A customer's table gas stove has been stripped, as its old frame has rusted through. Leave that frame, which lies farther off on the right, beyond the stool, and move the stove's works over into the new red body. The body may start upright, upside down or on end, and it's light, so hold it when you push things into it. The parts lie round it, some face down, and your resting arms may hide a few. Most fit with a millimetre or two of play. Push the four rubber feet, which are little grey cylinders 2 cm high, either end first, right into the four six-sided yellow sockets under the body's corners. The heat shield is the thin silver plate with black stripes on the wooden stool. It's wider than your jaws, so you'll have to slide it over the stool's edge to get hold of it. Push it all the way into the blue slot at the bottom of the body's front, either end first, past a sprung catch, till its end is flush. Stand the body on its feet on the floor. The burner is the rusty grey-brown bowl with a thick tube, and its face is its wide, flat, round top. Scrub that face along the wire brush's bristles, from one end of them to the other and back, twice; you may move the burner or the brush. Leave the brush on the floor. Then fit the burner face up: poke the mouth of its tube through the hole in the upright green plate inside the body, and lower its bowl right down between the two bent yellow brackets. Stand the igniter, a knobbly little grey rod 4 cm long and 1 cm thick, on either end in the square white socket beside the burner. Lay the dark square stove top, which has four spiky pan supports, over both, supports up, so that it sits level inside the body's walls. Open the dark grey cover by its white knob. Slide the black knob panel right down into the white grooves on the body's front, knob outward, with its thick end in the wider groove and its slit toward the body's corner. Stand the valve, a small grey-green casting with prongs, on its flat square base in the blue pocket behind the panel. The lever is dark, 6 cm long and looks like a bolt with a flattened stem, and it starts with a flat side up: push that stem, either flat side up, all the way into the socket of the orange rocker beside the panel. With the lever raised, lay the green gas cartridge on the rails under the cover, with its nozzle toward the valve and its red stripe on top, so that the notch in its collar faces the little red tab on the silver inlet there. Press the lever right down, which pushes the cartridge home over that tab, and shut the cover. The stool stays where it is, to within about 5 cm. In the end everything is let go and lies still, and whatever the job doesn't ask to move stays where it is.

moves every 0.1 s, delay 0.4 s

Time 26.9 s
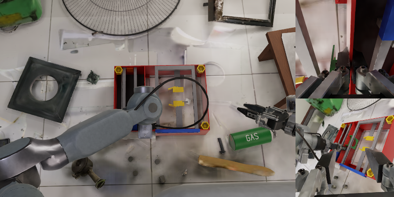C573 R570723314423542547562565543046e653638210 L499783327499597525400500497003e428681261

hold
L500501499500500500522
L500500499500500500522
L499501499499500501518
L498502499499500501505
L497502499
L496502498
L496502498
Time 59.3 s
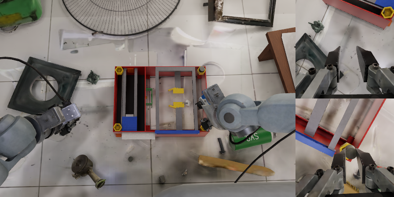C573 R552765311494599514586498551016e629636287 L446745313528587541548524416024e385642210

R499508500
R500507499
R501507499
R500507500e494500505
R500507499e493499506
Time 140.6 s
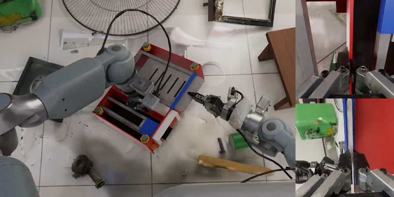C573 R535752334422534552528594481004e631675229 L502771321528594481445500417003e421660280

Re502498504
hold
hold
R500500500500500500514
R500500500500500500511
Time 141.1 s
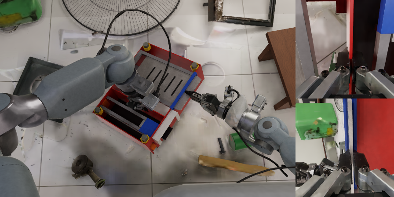C573 R533753335422534552528594481004e630677230 L502771321528594481445500417003e421660280

R500500500500500500509
hold
hold
hold
hold
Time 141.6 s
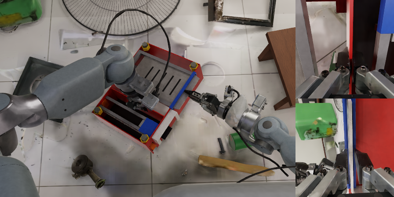C573 R533753335422534552529594481012e630676230 L501771321528594481445500417003e421660280

R509496494
R518493488
R516496489
R513496490 L498501501
R512494491 L498501501
R514496491 L498501501
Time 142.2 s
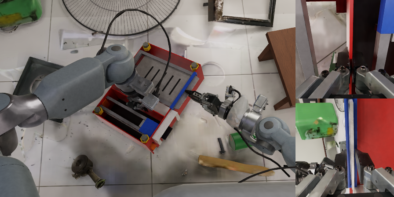C573 R535751334422534552528594481013e632675230 L502771321528594481444500417003e421660280

R510497492 L498501501
R509497494 L498501501
R506499496
R501501500500501500487
R496502502500500500487
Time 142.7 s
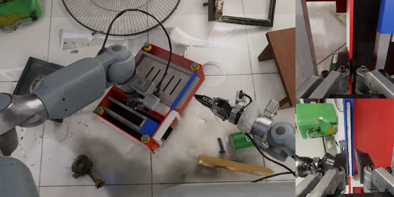C573 R541749330422534552528594481013e637670227 L502771321528594481444500417003e421660280

R497502501500500500492
R498503503
R497505503
R497504502
R500503500
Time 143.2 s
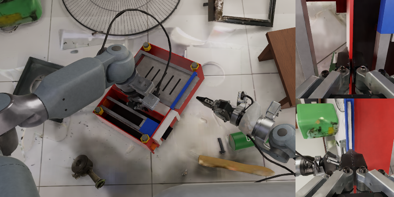C573 R541748329422534552528594481000e637670226 L502771321528594481445500417003e421660280

R502502500
R502502500
hold
hold
hold
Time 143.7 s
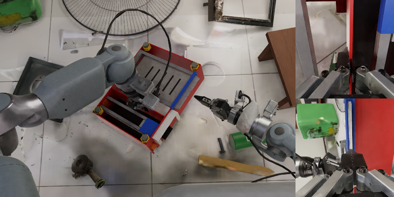C573 R540749330422534552528594482000e636671227 L502771321528594481445500417003e421660280

R499502501
R497503502
R494503503
R494503503
R496502502
R496502502
R495502503
R495501502
R495502502
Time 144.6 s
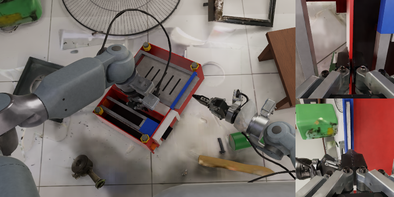C573 R539750332422534553528594482000e635672227 L502771321528594481445500417003e421660280

R495503503
R495502503
R496502503
R494502503
R495502502 L502499498
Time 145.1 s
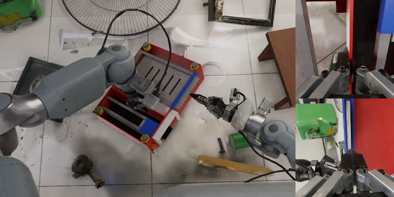C573 R536751333422534552528594481000e633674228 L502771321528594481445500417003e421660280

R495502502 L502499498
R494502503 L502499499
R495501503
R495501503
R494502504
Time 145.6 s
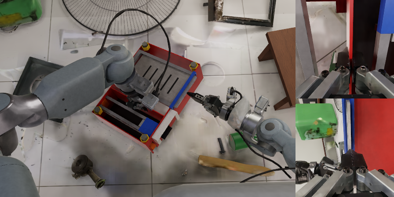C573 R535752334422534552528594481000e631676230 L501771322528594481445500417003e421660280

R494502502
R497500501e501499505 L502500499
R498500500e502498504 L502499499
L502499498
L502499498
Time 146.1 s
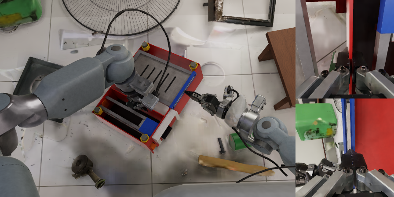C573 R532753336422534552528594481000e630677231 L501771322528594481445500417003e421660280

L503499498
L503499498
L503499498
L503499498
R505497495 L503499498
R511494492 L502499499
R513494490 L501500499
R511495492 L497502501
R508496494 L496502502
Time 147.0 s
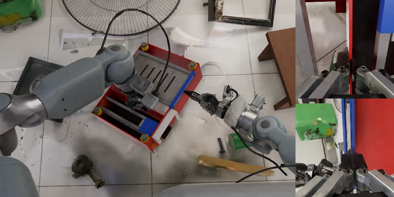C573 R532753336422534552529594481000e630676232 L501771321528594481445500417003e421660280

R507496495 L496502502
R507496496 L496502502
R507496495 L496502502
R506497496 L496502502
R505497496 L496501502
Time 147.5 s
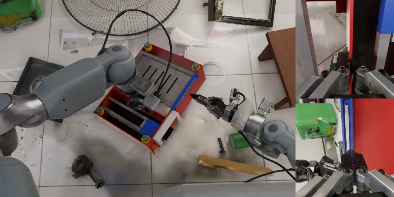C573 R537751332422534552529594481000e634673229 L503771321529594481444500417003e421660280

R503498498 L498501501
R502499499 L498500501
L498500501
hold
hold
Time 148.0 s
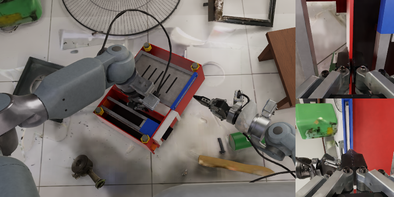C573 R540750331422534552529594481000e636671228 L502771321529594481444500417003e421660280

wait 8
L500485500
L501470500500499499498
L504467502
L509468502500498492498
L510468498498496487498
L508473499498494485498
L509480500499494484498
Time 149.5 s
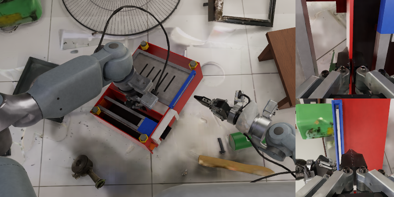C573 R540750330422534552528594481000e636671228 L501765321528594481446499416003e418658279

L511483498499494484498
L509484497498494485498
L509483498498494485498
L510482499499494484498
L509482499499494484498
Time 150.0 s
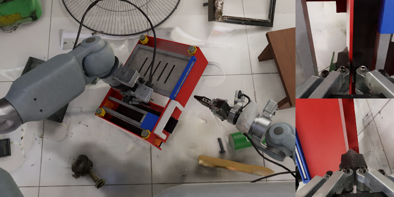C573 R540750330422534552528594481000e636671228 L504752321550585482454508412003e409656273

L509482499498494485498
R499484498503497505540 L510483499498494485498e495510482
R497469496507494510540 L509483500499493484498e496510481
R501480499505496506540 L506489500499495490498
R501480500505496506520 L504490500499496491498
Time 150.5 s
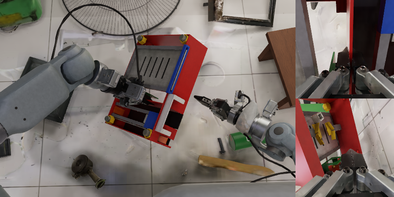C573 R540750330422534552528594481000e636670228 L508744320571568485466516407003e404657264

R498470498508494509508 L507485501499496488498
R500476499507496507500 L506487501499496490498
R500477499506496507500 L506488501499495490498
R498470496507494509500e503496513 L508484501499494487498
R499477499506495507500e503495514 L506487500499496489498
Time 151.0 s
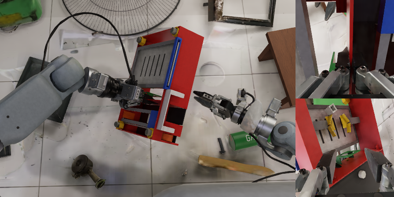C573 R538737328414517548516598493044e637669229 L511738319585552490477519404003e402660258

R499479498506495506500 L505488500499496490498
R498477497506494507500 L505486501499496489498
R498476498506495507500 L506486501500496490498
R499487500504498504500 L504492501500497494498
R499491499503498503500 L505491500500498494498e503509492
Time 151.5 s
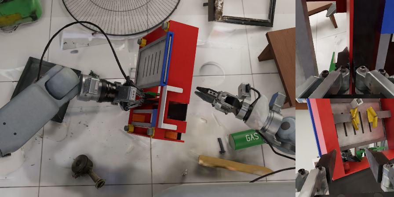C573 R538723327409499541501600505046e638668232 L513733319593537496488520403003e401662254

R498489499503497504500e501496513 L505489501500498493498e504510491
R498488500503497504500e502495515 L507489501500498493498
R499492500503498502500 L506491500500498494498
R500494500502498502500 L505491500500498495498
R499494500502498502500 L505491501500498495498
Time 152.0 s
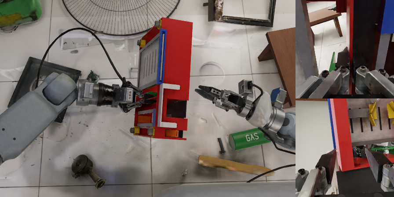C573 R537714325407487534491599513046e638668235 L513729319596527500495519402003e401664250

R499494500 L505491502500499495498
R499494499502499502500e502495509 L505491502500499495498
R499494499502498502500e502495511 L505492501501499496498e505509492
R498499500 L504493500501499497498e504508492
L504494500
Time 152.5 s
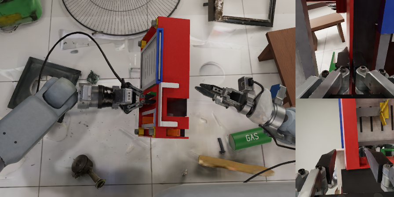C573 R537709325407481531485597517046e638667239 L514727319598521502498519402003e402666248

L505494500
L504494500
L504494500
L504494500
L504494501
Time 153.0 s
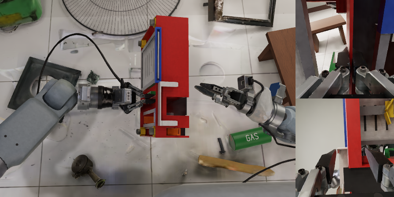C573 R536707325407478529483597518046e638666242 L515726319598519504500519402003e403668246

L504494501
L504495501
L504495500
L504495500
L502496500
L502497501
L502497501
L502498500
L501498500
L501498500
hold
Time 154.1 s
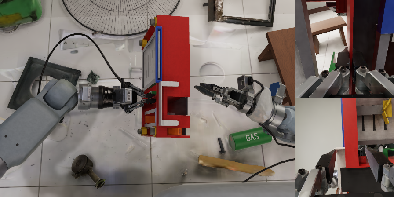C573 R536708325407478528483597518046e638666242 L515726319598518504500519402003e403669246

hold
R486498505500501501500
R475496508500502502500
R473493508
R480492507
R485492507
R487493506
R489494505
R491494504e500498507
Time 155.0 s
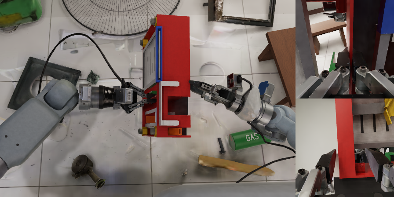C573 R528707327407477530482597518046e635669243 L516725319598517504500519402003e403669246

R493495504e501497507
R493497502
R493497502
R492497502
R494497501
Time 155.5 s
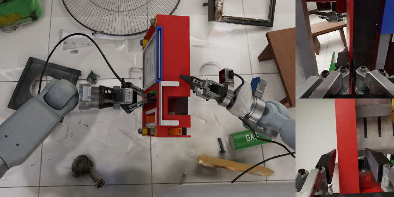C573 R522705330408477530482597518046e633671245 L516725319598517504500519402003e403669246

R498497501500501500460
R500498500500501500460
R500498499500500501465
R500502499500500500477
R500502499500500500476e501497503
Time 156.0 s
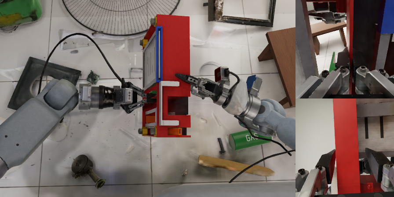C573 R519705331407477530482597518041e632671247 L516725319598517504500519402003e403669246

R500502499500500500476
R500502499
R500502499
R500502499
R500502499
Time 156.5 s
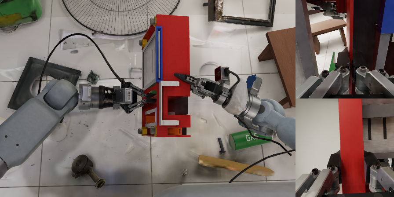C573 R519703331408476531481596519024e633671247 L515725319598518504501519402003e403669246

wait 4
L500500500500500500524
L500500500500500500524
R500498499 L498506501499499501519
R500490501 L495512500498499503505
R500490502 L496511499498500503500
R500492502 L496510499
R500493502 L496510499
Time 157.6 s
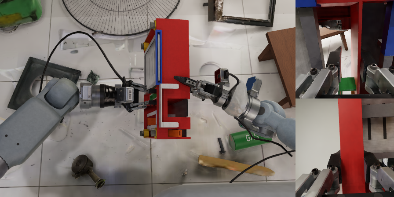C573 R519707330407479531484597518024e633670248 L517722319599515503500521402023e403669247

R499493502 L496511499
R499493502 L496511498
R500494501 L496510498
R500495501 L496510498
R500495501 L496510498
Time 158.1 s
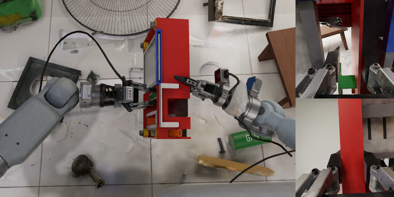C573 R519706330407478531483597518024e633670248 L517722320599515503500521402025e404669247

R500495501 L496510498
R500495501 L496510498
R500496502 L497509498
R500498502 L497506498
L498504499
L499504499
L499503499
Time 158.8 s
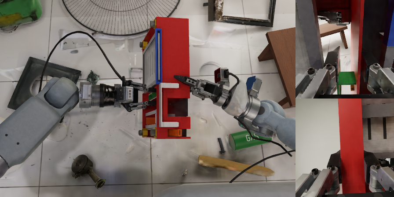C573 R519705330407477530482597518024e633670248 L516723320599516503500520402025e404669247

L499503498
L499503498
L499503498
L499503499
L499503499
L499502499
hold
hold
L499502499
L499502499
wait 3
L485498500
L470495499
L467495501
L469495501500498500500e492495486
L468495500500498500500e492496484
L467495500499497501500
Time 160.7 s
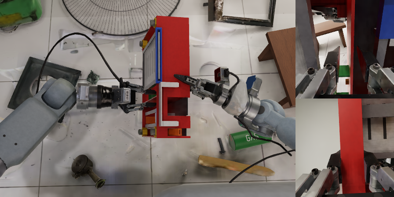C573 R519705331408477530482597518024e633670248 L512724319599517503500519402025e402668246

R499501497504498496490 L466499501497493503500
R498503494508495493490e504491511 L466503498495490505500
R498502495507496494490e504491511 L475503497496491504500
R497503494508495494490 L478502497495490505500e488485476
R496506491510493491490 L476505496493487506500e486480472
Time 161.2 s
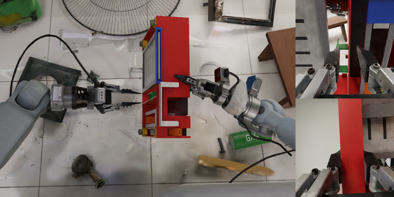C573 R519705330407477530483597519024e633670248 L495723319598519507504517402025e396662239

R497506492511493490490 L470507495492485507500
R498505494512493490490 L472507494492485507500
R497505492512493491490 L473506494492485507500
R496504491512493491490 L473506494492485507500
R496505491512493491490 L473507494492485507500
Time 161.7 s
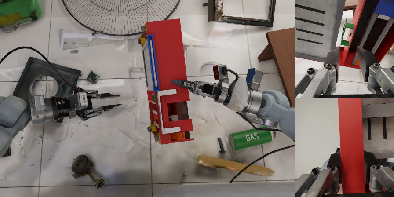C573 R517706327403486517492594533024e634666253 L480727318592531525523508403025e388652228

R496505492511493490490 L473507494492485507500
R496507492511493490490 L486503495495492504500
R496508492512493490490 L499499496
R496509492512493490490 L503498499
R496510492511493490490 L502499500
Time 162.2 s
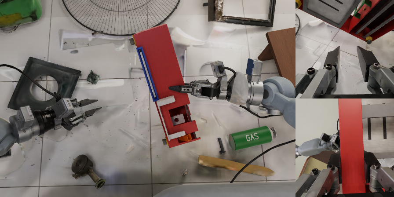C573 R516709323400500503502585552024e635662257 L463731316576548543550500413025e382635221

R496511492511492490490
R496512492511492490490
R496513492511493490490e499498505 L502499500
R495513492511493490490e499498504 L502499500
R494513492511492491490
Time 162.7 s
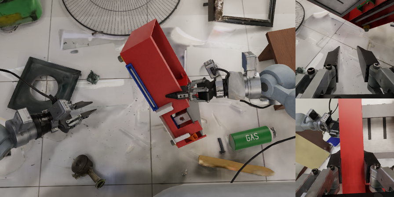C573 R514713319402519491508572569024e636658261 L461732315573552545553498415025e381631220

R494513493511492491490
R495516492511492490490
R495518491511492490490
R494518491511492490490
R494518491511492490490
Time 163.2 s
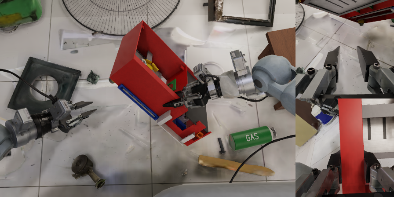C573 R512720315409538483508556582024e636656265 L461732315573551545553498415025e381631220

R495520491511492490490
R495521491511492490490
R495522491510491490490
R494523491510491490490
R494525492511491490490
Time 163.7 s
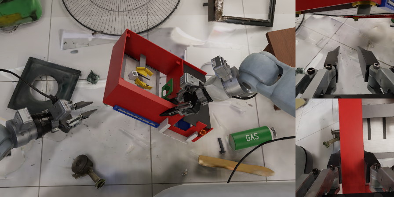C573 R511730310421557479504539592024e634654270 L461732315573551545553498415025e381631220

R495527491511491490490
R495529491510490491490
R495531491510490491490
R495535492510490491490
R496537493510490490490
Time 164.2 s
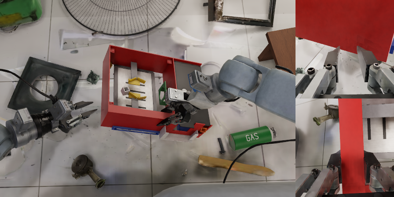C573 R509741305437574478494523597024e628655276 L461732315573551545553498415025e381631220

R496535493509491491490
R497531495508492493490
R499527498507493494490
R501517502505497497490
R500513503504498498490
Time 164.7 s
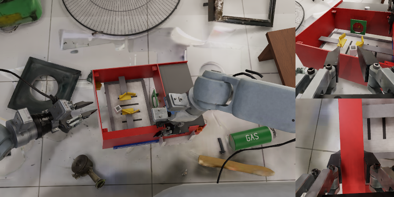C573 R506757299454586480478511597024e619658283 L461732315573551545553498415025e381631220

R500515502505497497490e491497508
R499515499505497497490e489497509
R500512501504497498490
R501511504504498498490
R501511504504498498490
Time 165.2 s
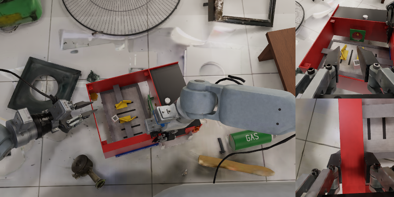C573 R505766296462591482470506595024e613660286 L461732315573551545553498415025e381631220

R500510503504498498490
R500510504504498498490
R500509504503499499490
R501506505
R502504506e499497503
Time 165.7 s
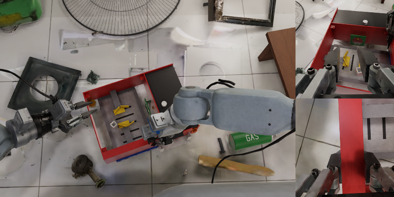C573 R504771294467593484465504594024e609659289 L461732315573551545553498415025e381631220

R501503504e499497503
R501503505
R500502506
R500502505
R500502505
